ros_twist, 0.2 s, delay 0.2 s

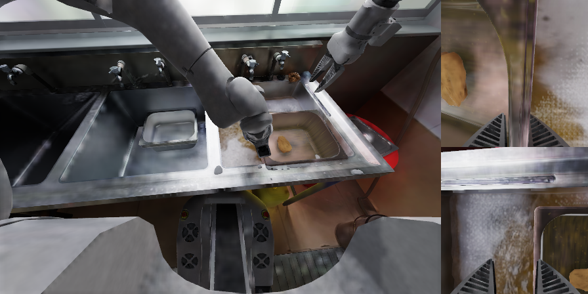R 548 -356 138, 19 2 -98, -98 -9 -19, 49. L 409 -151 -41, 41 -32 -85, -7 92 -38, 23. Base. Head 0 57. Camera 44 25 449, 55 0 -84, 0 -100 0

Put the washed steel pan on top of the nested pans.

right_twist: {linear: {x: 0.005, y: -0.033, z: 0.034}, angular: {x: 0.00, y: -0.09, z: -0.01}}
right_gripper: {position: 0.050}
left_twist: {linear: {x: 0.000, y: 0.000, z: 0.000}, angular: {x: 0.00, y: 0.00, z: 0.00}}
left_gripper: {position: 0.000}
cmd_vel: {linear: {x: 0.000, y: 0.000}, angular: {z: 0.00}}
head: {pan: 0.00, tilt: 0.00}
